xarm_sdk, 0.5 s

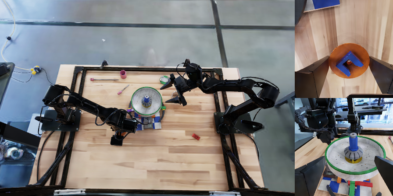R 93 -87 192, -31 91 -27, 95 29 -9, 79. L -63 153 37, 1 -2 -100, -100 7 -1, 62. Camera -314 6 1024, 42 0 -91, 1 -100 1
right.set_servo_cartesian([93.2, -86.6, 191.8, -160.7, -73.5, 88.5])
right.set_gripper_position(837)
left.set_servo_cartesian([-62.7, 153.4, 36.6, -179.6, -1.0, -94.3])
left.set_gripper_position(662)

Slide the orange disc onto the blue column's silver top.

right.set_servo_cartesian([69.0, -80.2, 200.7, -127.7, -72.2, 53.7])
right.set_gripper_position(846)
left.set_servo_cartesian([-63.4, 142.8, 65.3, -177.0, -7.4, -94.4])
left.set_gripper_position(224)
